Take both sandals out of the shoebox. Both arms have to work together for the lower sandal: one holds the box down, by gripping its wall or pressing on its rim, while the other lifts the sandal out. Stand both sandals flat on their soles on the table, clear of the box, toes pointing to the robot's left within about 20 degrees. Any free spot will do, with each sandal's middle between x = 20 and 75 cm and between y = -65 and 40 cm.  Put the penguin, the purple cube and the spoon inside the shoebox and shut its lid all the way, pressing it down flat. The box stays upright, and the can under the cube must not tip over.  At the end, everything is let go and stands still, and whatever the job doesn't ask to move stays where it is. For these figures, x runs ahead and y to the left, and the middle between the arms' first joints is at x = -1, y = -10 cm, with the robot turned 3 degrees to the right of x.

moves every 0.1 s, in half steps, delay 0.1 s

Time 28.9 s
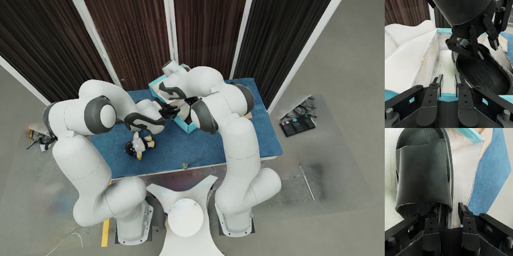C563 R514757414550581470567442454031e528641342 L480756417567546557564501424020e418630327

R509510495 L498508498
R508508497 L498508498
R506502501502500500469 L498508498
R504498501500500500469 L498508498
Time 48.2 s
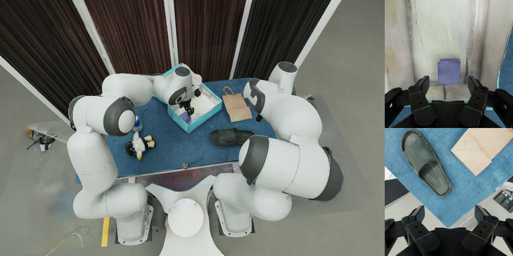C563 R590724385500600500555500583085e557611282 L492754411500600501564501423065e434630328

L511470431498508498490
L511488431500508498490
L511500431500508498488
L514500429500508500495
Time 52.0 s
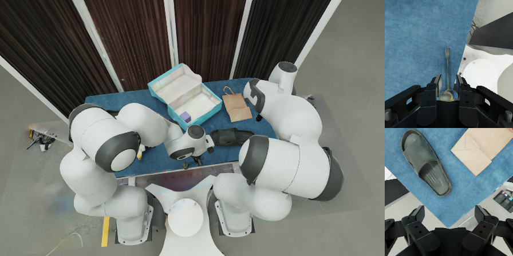C563 R590724385500600500555500583085e557611282 L506771341500600499538499408026e444619307

L500514502
L500518502
L500524502
L502522502
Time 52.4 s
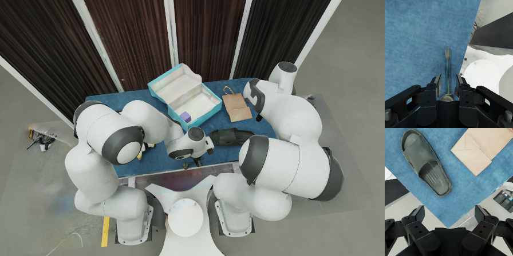C563 R590724385500600500555500583085e557611282 L506775341500600500538500408026e446621311

L499514504
L500512502
L502516500
L502512502
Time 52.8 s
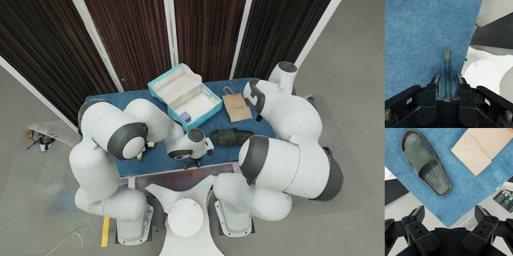C563 R590724385500600500555500583085e557611282 L506778341500600500538500408026e447623314

L502510502
L500508502
L500508500
L500508500
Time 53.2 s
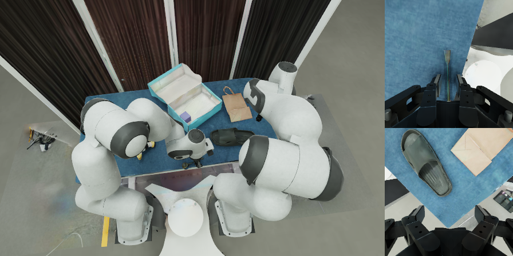C563 R590724385500600500555500583085e557611282 L506779341500600500538500408026e448624315

L500508502
L500506502
L500506502
L500506502
L500506502
L500506502
L500506502
L500506502
L500506502
L500506502
L500506502
L500506502
L500504502
L500504502498498500474
L500502502498498500474
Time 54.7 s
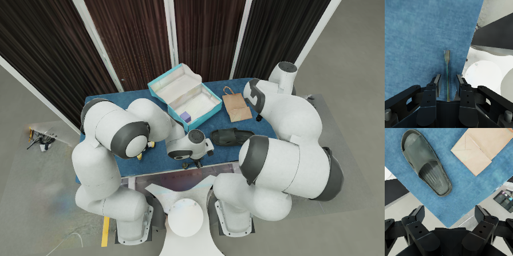C563 R590724385500600500555500583085e557611282 L506779341500600501538501408024e448624315

L500502500498500500477
L498500502500502500486
L498500500500500500487
L498500500500500500487
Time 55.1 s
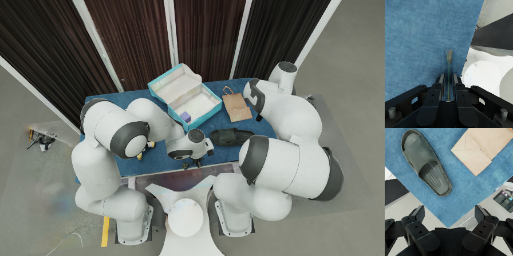C563 R590724385500600500555500583085e557611282 L506779341500600500539500408012e447623315

L498494500500500500487
L498490500
L498452502
L497416504
L496404530500504502490
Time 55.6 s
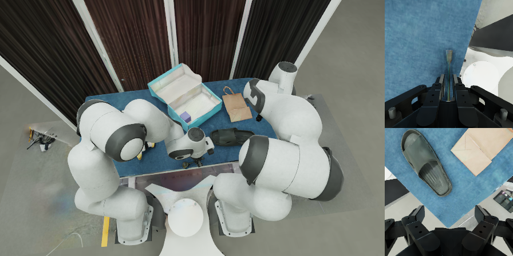C563 R590724385500600500555500583085e557611282 L507773342501600500539500408012e446621311

L499418550
L505446565498504500490
L503462565498506500490
L504472557498506500490
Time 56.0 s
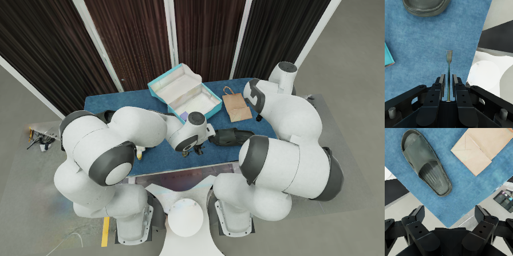C563 R590724385500600500555500583085e557611282 L507757353500600501536500407012e442615297

L506470561498506500490
L505468563
L504468561500504502490
L506472559500506502490
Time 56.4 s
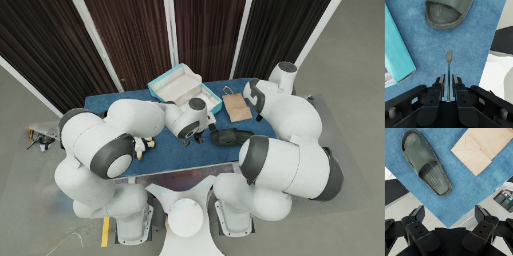C563 R590724385500600500555500583085e557611282 L508751365501600500533500406012e441616301

L505474563498506500490
L505480567498506500490
L503486569
L507492568500506502490
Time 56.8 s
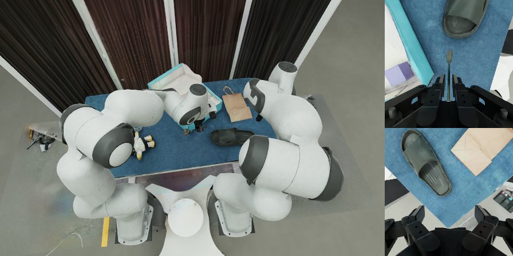C563 R590724385500600500555500583085e557611282 L509745381501600500529500404012e439619309

L509498568500506502490
L507500570500506500490
L506500572
L504500571498504502490
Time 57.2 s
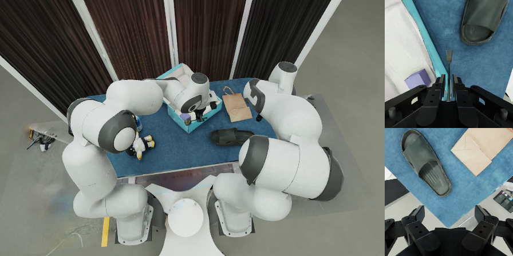C563 R590724385500600500555500583085e557611282 L510745393501600501526500403012e439624318

L507500570498506502490
L509500570500506502490
L507500570500506500490
L507500570
